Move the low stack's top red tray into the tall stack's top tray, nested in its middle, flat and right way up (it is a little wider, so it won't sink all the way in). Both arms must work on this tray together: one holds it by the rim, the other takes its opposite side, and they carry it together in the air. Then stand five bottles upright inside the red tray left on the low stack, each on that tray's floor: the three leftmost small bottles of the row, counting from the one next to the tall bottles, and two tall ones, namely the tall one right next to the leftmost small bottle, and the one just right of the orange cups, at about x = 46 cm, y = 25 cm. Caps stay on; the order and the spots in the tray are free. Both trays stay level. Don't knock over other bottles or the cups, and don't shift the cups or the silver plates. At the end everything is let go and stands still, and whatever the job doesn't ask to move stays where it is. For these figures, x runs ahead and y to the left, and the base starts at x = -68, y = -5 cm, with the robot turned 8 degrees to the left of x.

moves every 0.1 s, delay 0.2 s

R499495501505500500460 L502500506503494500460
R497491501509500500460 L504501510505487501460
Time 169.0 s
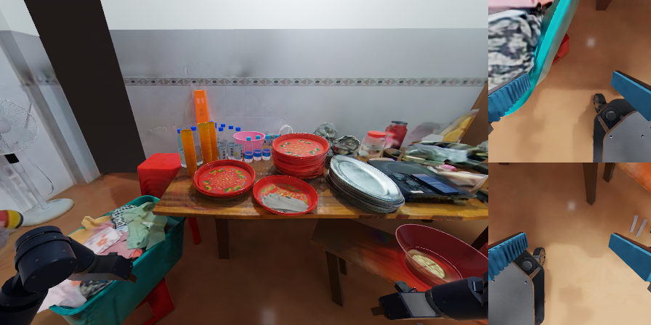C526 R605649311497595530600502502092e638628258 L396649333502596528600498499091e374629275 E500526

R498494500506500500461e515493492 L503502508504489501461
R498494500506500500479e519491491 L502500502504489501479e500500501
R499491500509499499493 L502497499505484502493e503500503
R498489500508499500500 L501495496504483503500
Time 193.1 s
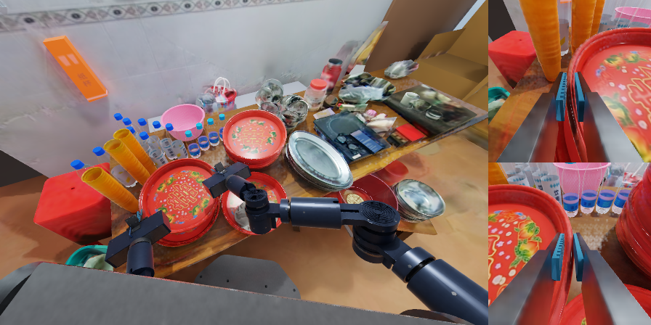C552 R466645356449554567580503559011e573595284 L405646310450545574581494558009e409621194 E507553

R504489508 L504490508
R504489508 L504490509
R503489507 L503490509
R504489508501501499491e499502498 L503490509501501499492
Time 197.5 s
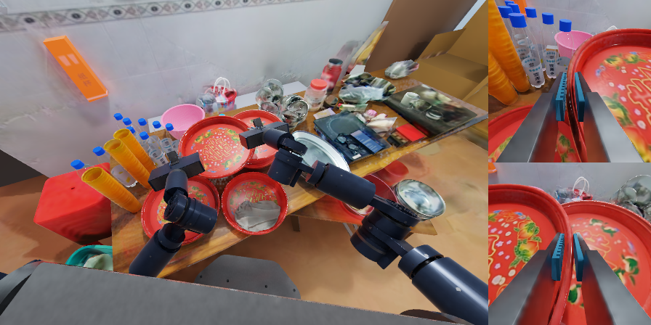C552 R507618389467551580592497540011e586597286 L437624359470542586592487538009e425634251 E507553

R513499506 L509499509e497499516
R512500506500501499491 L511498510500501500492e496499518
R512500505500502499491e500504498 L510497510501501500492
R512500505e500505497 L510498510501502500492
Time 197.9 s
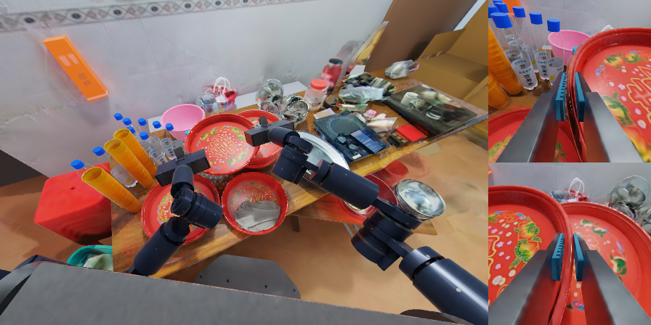C552 R512618391469550581593497537010e587598285 L442624363472542586592488536009e426633255 E507553

R512500505500502500491 L510498509
R513500506 L510498509
R512500506 L510498510500501499492e498497515
R512499505500501500491 L510498509500502500492e496497517
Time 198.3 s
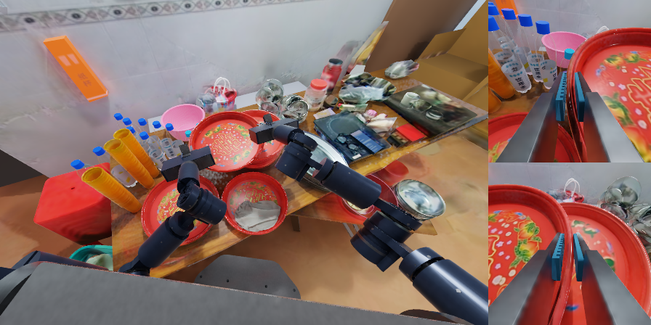C552 R517618394471550582594497535010e588599285 L446623367474541587593488534009e427632260 E507553

R512499505 L510498509
R513500506500502500491 L510498509501501500492
R513500505e499505497 L511498509500502500492
R512499505e499505497 L511498509
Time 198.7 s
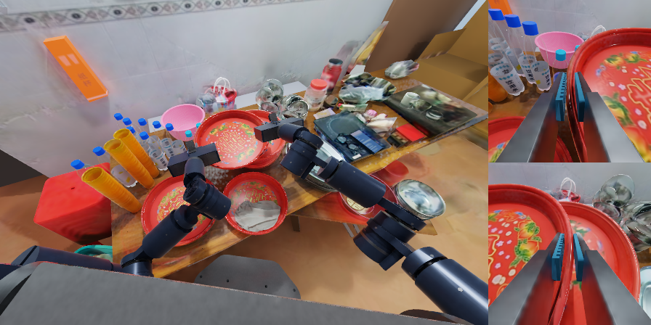C552 R522618396472550582594497533010e590599285 L450623370475541588594488532009e427631265 E507553

R512500505500502500491 L511498509500501500492e498496515
R512500505 L510498509501502500492e495496517
R512500505 L510497509
R513499505500501500491 L511497509
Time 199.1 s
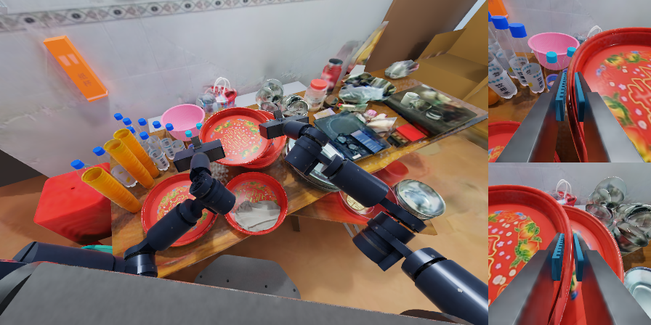C552 R527617398474550583595497531010e591600285 L455623374477541588595488530009e429629270 E507553

R513499505 L511498509500501500492
R513500506500502499491 L510499509500502500492e499495513
R512500505e499502498 L510498509e497495515
R512500505e500503498 L510498509500501500492
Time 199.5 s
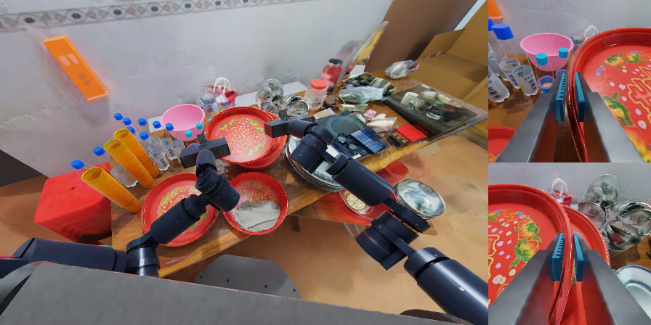C552 R532617400476550583596498529010e593600285 L460622378479541589595488528009e430627274 E507553

R512500505500501501491 L511498509
R512500506 L510498509500502500492
R512500506500502500491 L510498508
R511500505 L509499508
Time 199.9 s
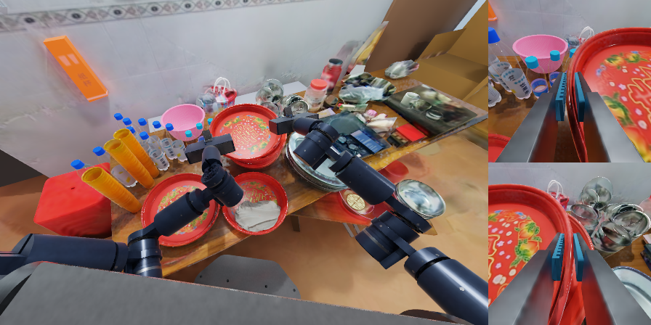C552 R537616403477549584596498528010e594601285 L464621382481541589596488526009e430624279 E507553

R507501503 L506498505e496495512
R506501503 L506500505e494495513
R507503504 L505502506
R507503505 L506501506500501500492
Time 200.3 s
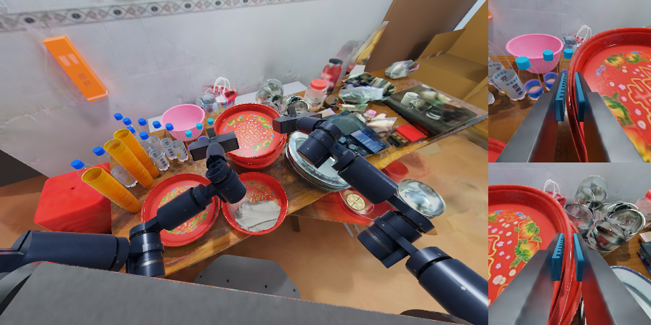C552 R541617404478550584596498526010e596600285 L467622384481542589596488526009e431622282 E507553

R506502505 L506501505
R505502504e497501499 L505501505
R505502503e497501499 L504501505
R504502503 L503501504
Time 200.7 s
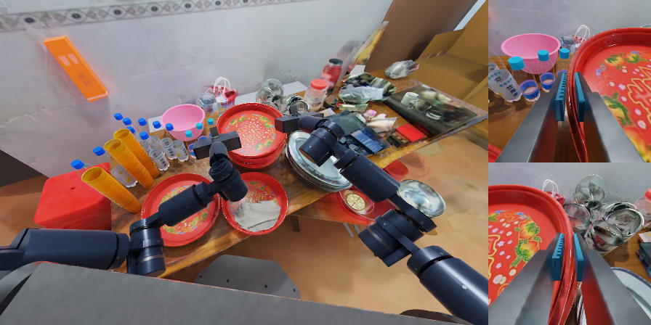C552 R543617407478550584596498526010e596600285 L470623387483541589596488524009e431621284 E507553

R504502503500501500491 L503500503e496497508
R504502502 L503500503e495497508
R503502502 L503500503
R503501502 L502500502
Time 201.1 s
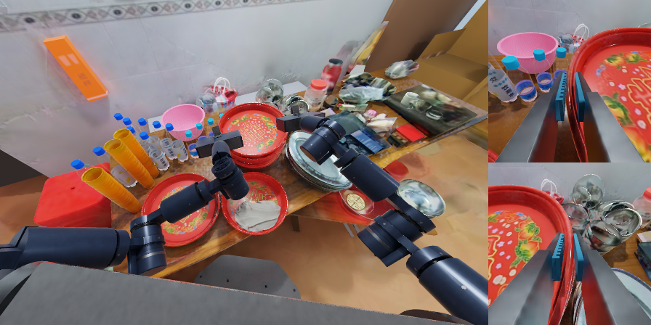C552 R545618408479550584597499525010e596600285 L471623388482542589596488525009e431619286 E507553

R502502501 L501501501
R501503500 L500502501
R501503500 L500502501
R501503501 L501502500
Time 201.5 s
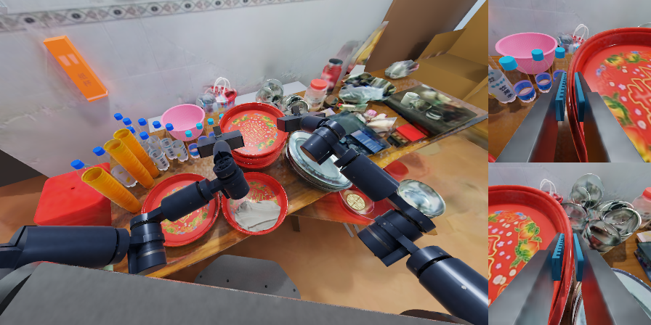C552 R545619408479550584597498525010e596600285 L472624389482542589596488525009e431619287 E507553

R501503501 L501502500
R500503500 L500502501
R501503500 L500502501
R501503500
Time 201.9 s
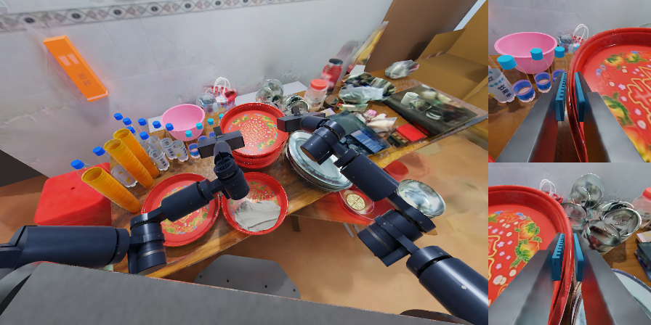C552 R545619409479549584597499526010e596600285 L472624389482541589596488525009e431619287 E507553

R501503500 L501502500
R501503501 L501502500e495500503
R501502501 L500501501e495500503
R501503500 L500502501
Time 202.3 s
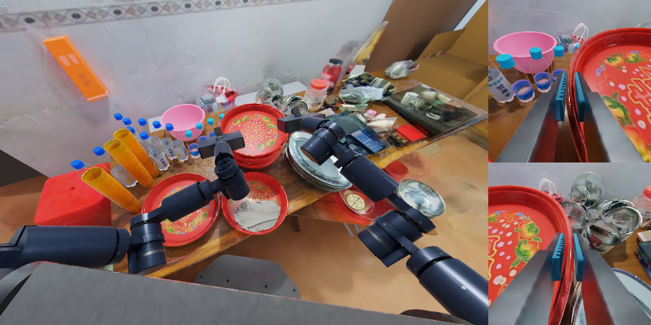C552 R546620409478549584597499525010e596601285 L472625389482541589596488525009e431619287 E507553

R501503500 L500502501
hold
hold
hold
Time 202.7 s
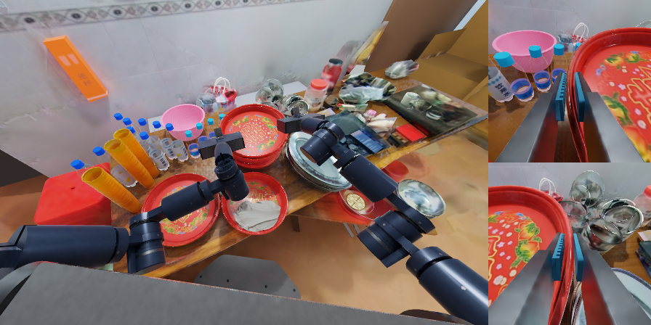C552 R546621409478549584597499525010e596601285 L472626389482541589596488525009e430619288 E507553

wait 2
R500500500500500499535 L500500500501501500540
R500500500500500499535 L500500500500501500540
R500500500500500500521 L500500500500500500533
L500500500500500500511
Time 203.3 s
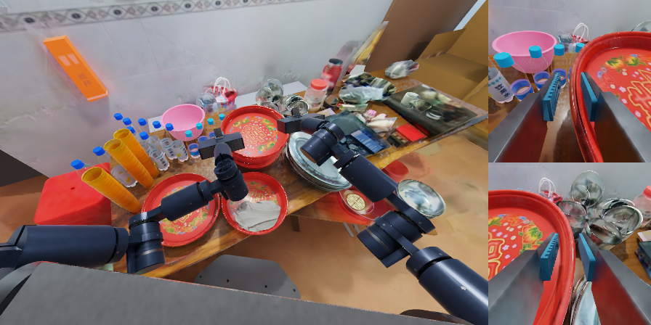C552 R546621409479549584597498525044e596601285 L472627390482541589596489524044e430619288 E507553

hold
hold
hold
hold
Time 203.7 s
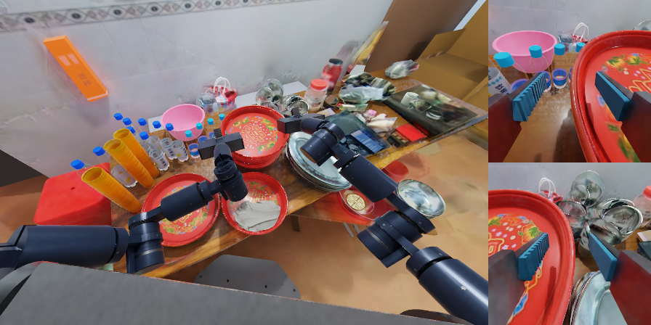C552 R546621409479549584597498525045e596601285 L472627390482541589596489524055e430619288 E507553

R500494497 L501493499
R501489495 L501488498
R502488495 L500486498
R502488494 L500486498
R502489495 L501488498
R502489495 L501488498
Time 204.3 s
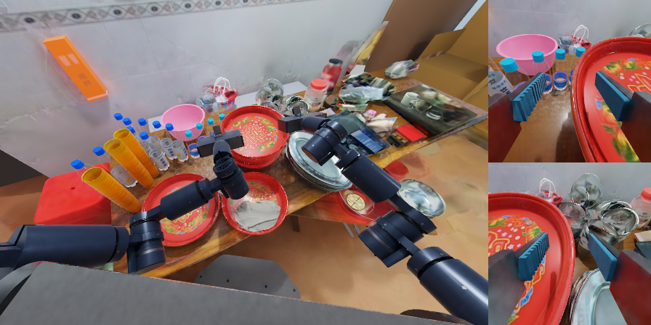C552 R546617406479550584597497526045e597601285 L471622389482541589596489524055e431618288 E507553

R502488494 L501487498
R501487494 L500486498
R501488494 L500486498
R502489495 L501488499
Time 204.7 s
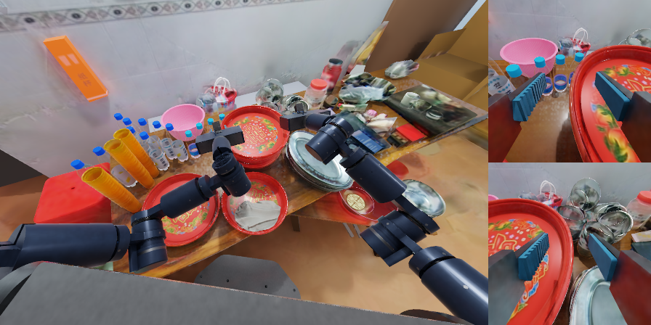C552 R547612404479550584597498525045e599601285 L472616388482541589596489524055e432617289 E507553

R501494497 L501493500
R500498499 L500498500
hold
hold
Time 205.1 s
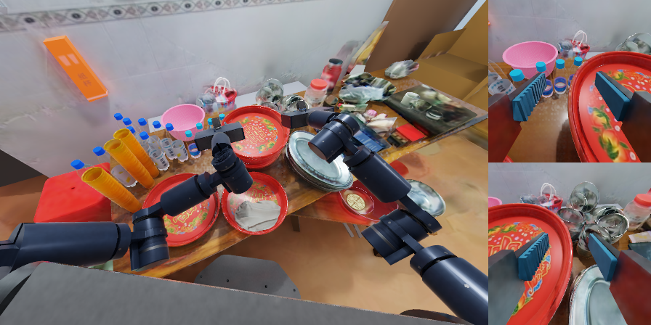C552 R547610402479550584597497525045e599600285 L472613388482541589596489524055e433615290 E507553

hold
L491501503498498501500e498498503
L468505511493494502500e493493513
L441508519487489502500e486486523
L423506520481487501500e482479531
L418499515478488498500e478472536
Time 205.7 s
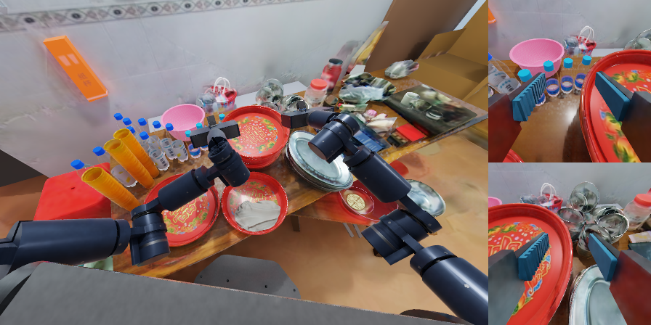C552 R547610402479550584597497525045e599600285 L459615392473550582594495533055e430611296 E507553

L423491506478489495500e476468536
L437486498479493491500e478466531
L453481494482497489500e480467526
L469481493488499490500e484473519
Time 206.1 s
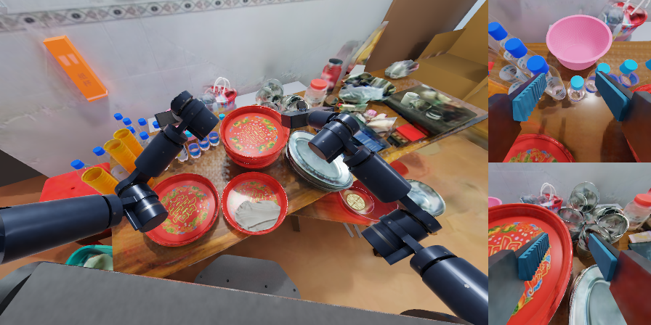C552 R547610402479550584597498525045e600600285 L426614395467576556588503547055e422601308 E507553

L484486495494500494500e491484510
L494494498497500497500e497493504
L499498500
hold
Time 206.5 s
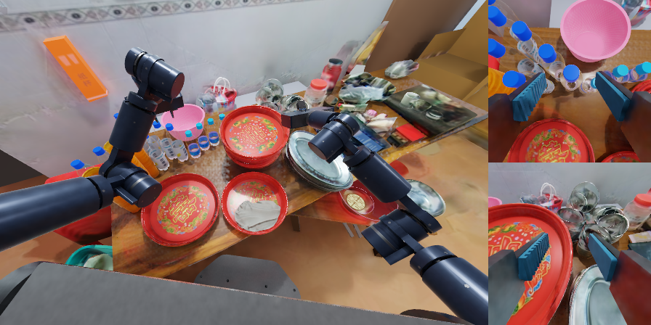C552 R547610402479550584597498525045e600600285 L418608393475585546588500548055e417593315 E507553

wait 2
L497516506e496508497
L492545515e490522490
L491551515e489524488
L495526506e494512494
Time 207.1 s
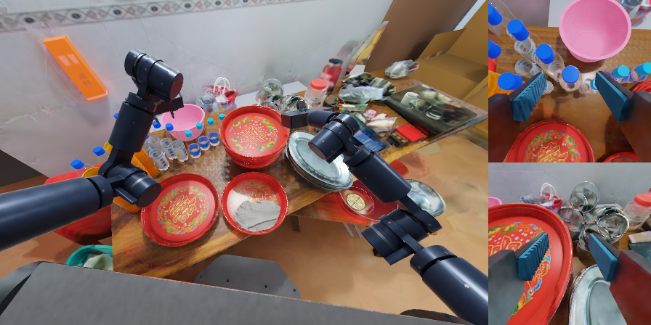C552 R547610402479550584597498525045e600600285 L416616396475585547588500547055e416594314 E507553

L499505501
hold
hold
hold
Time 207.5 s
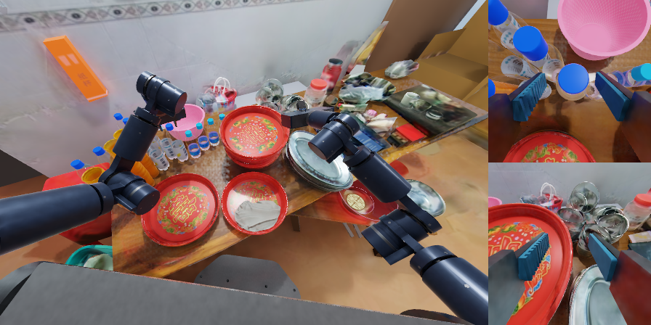C552 R547610402479550584597498525045e600600285 L415624397475586545588501547055e413599312 E507553

L500499500500500500460
L500499500500500500460
L500500500500500500462
L500500500500500500471
L500500500500500500471
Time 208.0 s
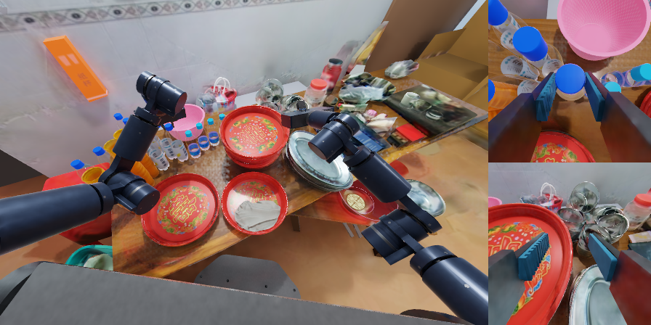C552 R547610402479550584597498525045e600600285 L415624397475586545588501547030e413599312 E507553

L500499500501500500471
L500493500
L500488500
L500486500
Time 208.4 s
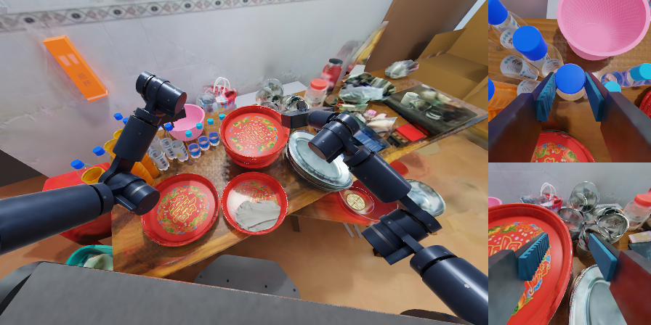C552 R547610402479550584597498525045e600600285 L415624397475586545588500547030e413599312 E507553

L500485500
L500485501
L500486501
L500486500
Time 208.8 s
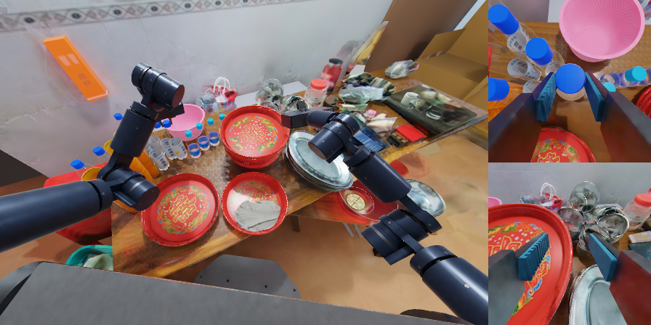C552 R547610402479550584597498525045e600600285 L415618397475586545588500548030e414595314 E507553

L500485500
L500485501
L500485501
L500485500
